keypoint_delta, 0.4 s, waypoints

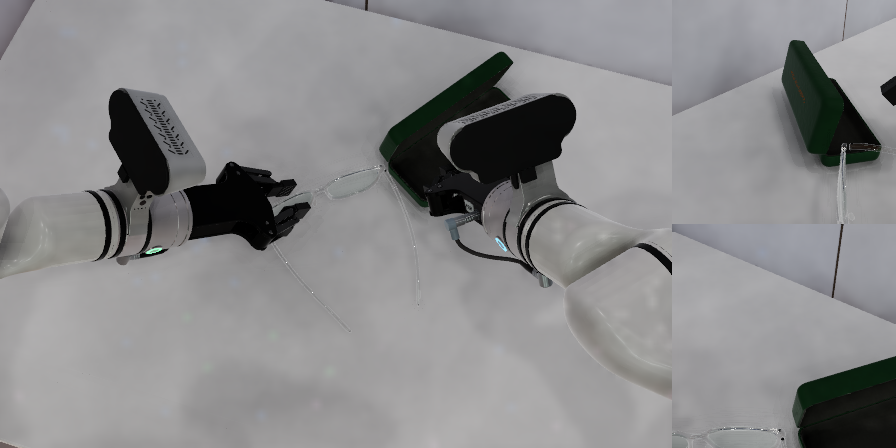R 112 713 377, -24 73 64, 93 -1 36, 0. L -46 738 362, 70 59 40, 49 0 -87, 22. Camera 785, 0 91 41, 100 0 0

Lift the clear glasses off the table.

R500501498499500500499500500 L502500501489499520511499481
